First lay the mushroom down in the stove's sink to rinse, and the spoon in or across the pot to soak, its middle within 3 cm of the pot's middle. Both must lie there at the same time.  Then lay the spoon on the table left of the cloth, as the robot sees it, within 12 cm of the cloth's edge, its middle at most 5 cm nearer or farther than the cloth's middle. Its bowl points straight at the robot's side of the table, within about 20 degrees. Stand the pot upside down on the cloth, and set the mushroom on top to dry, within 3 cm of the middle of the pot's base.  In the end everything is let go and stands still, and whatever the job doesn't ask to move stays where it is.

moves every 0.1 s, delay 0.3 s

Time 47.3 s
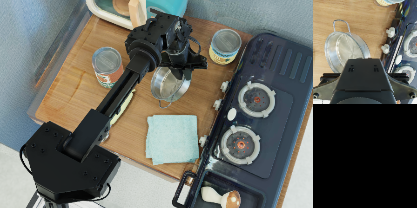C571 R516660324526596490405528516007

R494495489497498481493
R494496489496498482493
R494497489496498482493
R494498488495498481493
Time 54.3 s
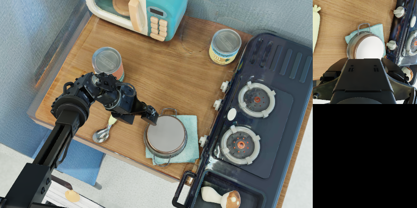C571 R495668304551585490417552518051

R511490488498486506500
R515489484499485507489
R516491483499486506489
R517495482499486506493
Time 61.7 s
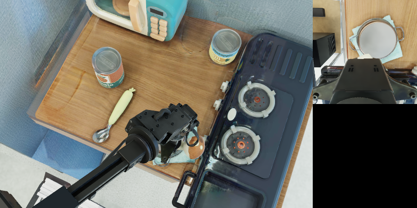C571 R508666292499600501463501407016

R491521509
R492519506
R494511503
R496509501
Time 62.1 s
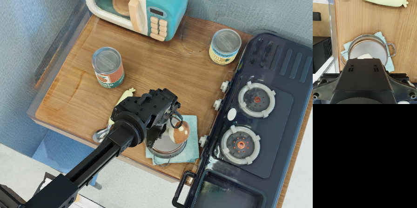C571 R502670299500600502464502407016

R498510500
R498511500
R498510500
R498506500
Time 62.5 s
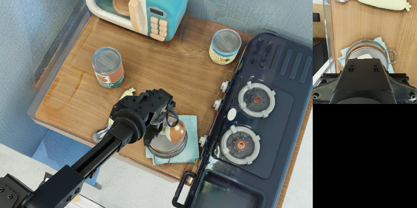C571 R501674300500600502465502406016

R498506500
R499508501
R498507500
R498505500
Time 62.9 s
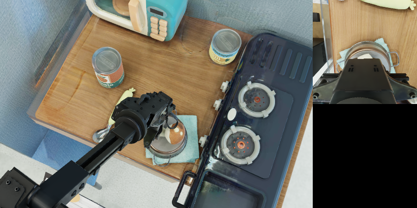C571 R501677300500600501465501406016

R498504501
R498503500500499500528
R498502500499499500528
R498501501500500500517
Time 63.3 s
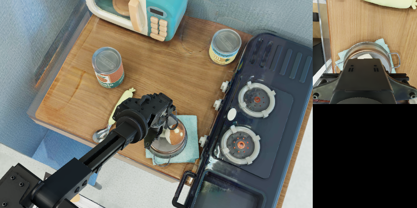C571 R501679300500600501465501406016

R498501501
hold
hold
hold
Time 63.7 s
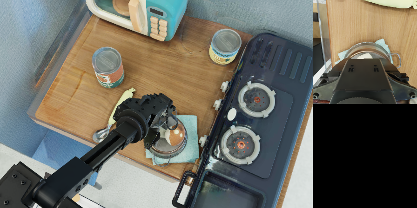C571 R501679300500600501465501406043

hold
hold
hold
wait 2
R500484500
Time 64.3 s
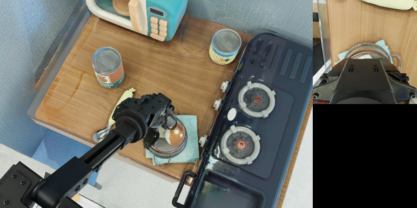C571 R501680300500600501465501406043

R500468500
R501460501
R503456503
R503457501
R503457501
R503473500
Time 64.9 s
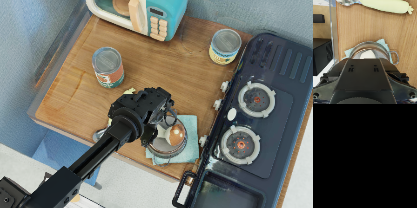C571 R500670299498600499465498406043

R502489500
R501497499
R501497499
R502497498
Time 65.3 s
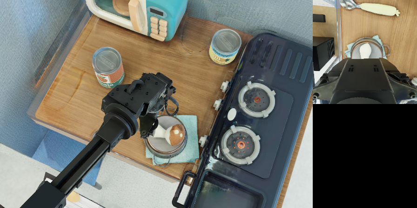C571 R500658300499600501466500406043

R502497498
R501497499
R501497499
R502497498
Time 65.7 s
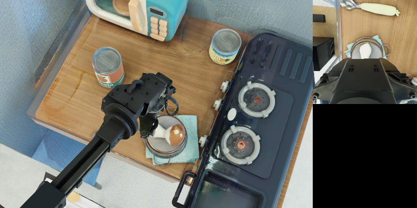C571 R500658300499600501466500406043

R502497498
R502497499
R501497499
R501497498
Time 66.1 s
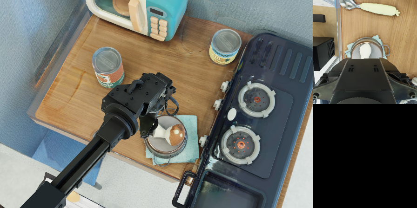C571 R500658300499600501466500406043

R502497499
R502497499
R501497498
R501497498
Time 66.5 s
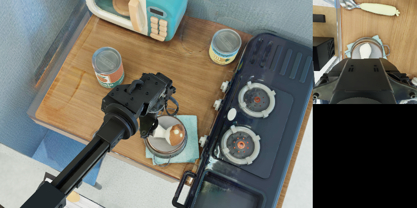C571 R500658300499600501466500406043

R501497499
R501497499
R502497499
R502497498
R501497498
R501497499
done
